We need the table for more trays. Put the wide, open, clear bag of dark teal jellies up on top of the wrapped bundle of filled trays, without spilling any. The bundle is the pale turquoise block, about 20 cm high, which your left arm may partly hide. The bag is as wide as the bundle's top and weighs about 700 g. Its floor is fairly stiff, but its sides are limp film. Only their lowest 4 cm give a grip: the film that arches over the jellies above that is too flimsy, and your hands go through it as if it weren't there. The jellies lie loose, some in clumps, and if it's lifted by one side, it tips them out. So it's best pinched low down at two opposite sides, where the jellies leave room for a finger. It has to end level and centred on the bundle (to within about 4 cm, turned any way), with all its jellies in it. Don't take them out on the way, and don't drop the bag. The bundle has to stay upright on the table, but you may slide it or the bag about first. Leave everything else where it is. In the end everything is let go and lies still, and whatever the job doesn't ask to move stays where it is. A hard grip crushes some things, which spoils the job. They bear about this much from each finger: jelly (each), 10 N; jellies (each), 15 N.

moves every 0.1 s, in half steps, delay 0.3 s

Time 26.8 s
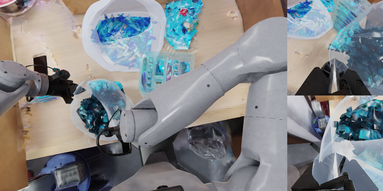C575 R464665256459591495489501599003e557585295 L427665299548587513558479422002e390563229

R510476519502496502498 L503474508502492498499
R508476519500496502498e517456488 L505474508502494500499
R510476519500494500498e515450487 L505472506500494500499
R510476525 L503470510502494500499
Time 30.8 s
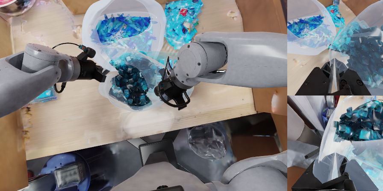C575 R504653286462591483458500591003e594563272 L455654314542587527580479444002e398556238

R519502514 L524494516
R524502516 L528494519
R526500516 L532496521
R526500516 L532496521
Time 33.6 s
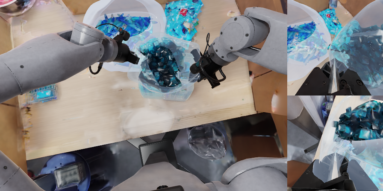C575 R530657303462591483457499590003e605571263 L481658330541587527581479445002e416559259

R502510496 L509500507
R500510496 L509500507
R500510496 L509500507
R500510496 L509500507
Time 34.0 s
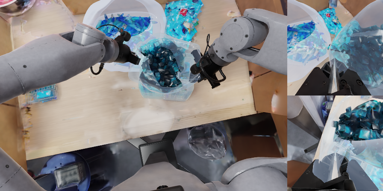C575 R531658304462591483457500590003e605571263 L481660330541587527581479445002e417560260

R500510496 L509500507
R500510496 L509502507
R500510496 L509502507
R500510496 L509502505
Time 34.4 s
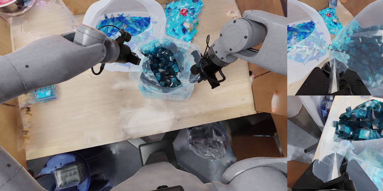C575 R531659304462591483458500591003e605571263 L482661331541587527581479445002e417561261

R499508494 L506502503
R499506494 L506500503
R499504494 L506500501
R499504494 L506500501
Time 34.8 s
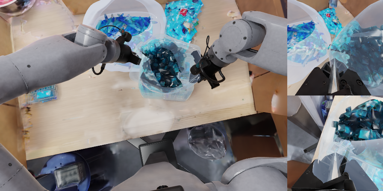C575 R531661304462591483458499591003e605572264 L482661331542587528581479445002e417561261

R499504494 L506500501
R499504494 L506500501
R499502494 L506500501
R499502494 L506500501
R500502496 L506500501
L504500502
L504500502
L504500502
L504500502
L504500502
R500500498500500500526 L504500502502498500527
R500500500500500500526 L504500502502498500527
R502500500500500500517 L498498504502500500518
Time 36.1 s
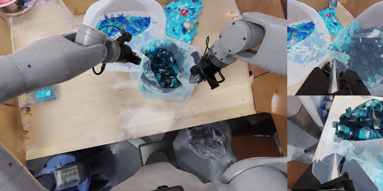C575 R531661304462591482458500591003e604572264 L482661331542587528581479445002e417562261

L495498507
L495498507
L496500504
L496500504
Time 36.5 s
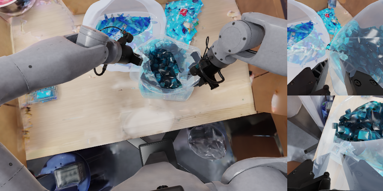C575 R531661303462591482458500591027e604572264 L484661331543586528580478444027e417562261

R502488502 L498488502
R502476502 L498476500
R498478502 L500476500
R496476500 L502474500
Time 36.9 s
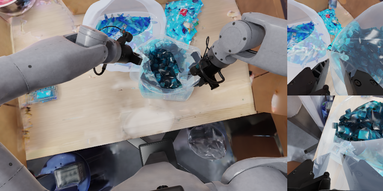C575 R531661303462591482458501591027e605572264 L483661331542586528581479445027e417561261

R498472498 L504472498
R498468500 L504466500
R496468500 L504466500
R496468500 L502466500
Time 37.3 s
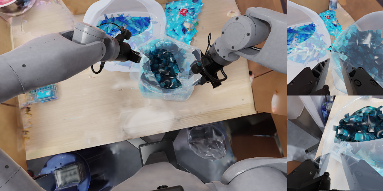C575 R531656303462591482458501591027e605571262 L482657332542586528581479445027e417559260

R498478500 L502476500
R498480500 L502478498
R498474498 L504474498
R496468500 L504466500
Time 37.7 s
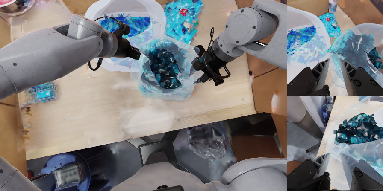C575 R531651304462591482458500591027e606570261 L482651332542586529581479445027e416556258

R496468500 L502466500
R498468500 L502466500
R498468500 L502466500
R498468502 L502466500
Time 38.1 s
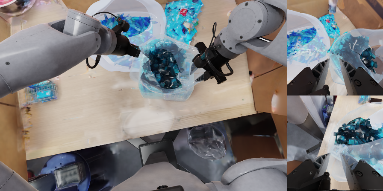C575 R531646303462591482458501591027e606569260 L483646331542586528581479445027e416554256

R498474502 L502472500
R498486502 L502484502
R498496500 L502492502
L502496500
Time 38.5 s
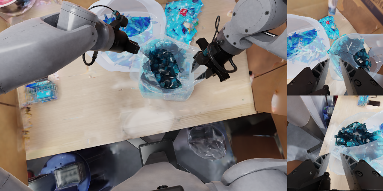C575 R531640303462591482458501591027e607568259 L483640331542586528581479445027e416552255

hold
hold
hold
hold
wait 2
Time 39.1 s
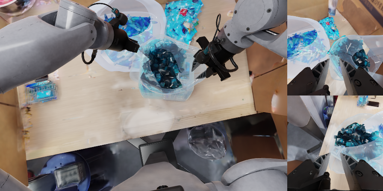C575 R531639303462591482458500591027e607568259 L483639332542586529581479445027e416551254

hold
hold
hold
hold
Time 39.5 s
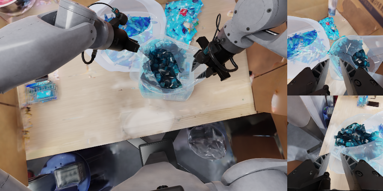C575 R531639303462591482458500591027e607568259 L483639332542586529581479445027e416551254

hold
hold
hold
hold
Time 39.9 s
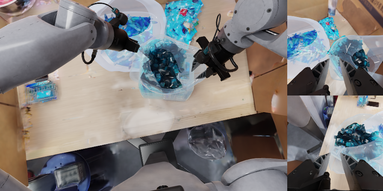C575 R531639303462591482458500591027e607568259 L483639332542586528581479445027e416551254

hold
hold
hold
hold
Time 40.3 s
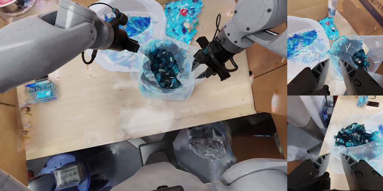C575 R531639303462591482458500591027e607568259 L483639331542586528581479445027e416551254

done
